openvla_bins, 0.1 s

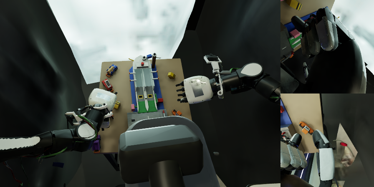R 205 20 732, 0 71 71, 100 -7 6, 27, tips 43 99 66, 46 47 72, 22 75 5, 35 74 -9, 46 75 -28. L -135 89 721, 42 49 76, 14 -87 48, 41, tips 38 -107 74, 39 -40 76, 22 -73 14, 35 -74 -2, 50 -73 -16. Camera 765, 1 -51 -86

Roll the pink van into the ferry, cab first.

128 128 128 128 128 128 85 128 128 128 128 128 128 128 128 128 128 128 128 128 128 128 124 128 133 130 125 115 127 128 128 128 128 128 128 128 128 128 128 128 128 128 128 128
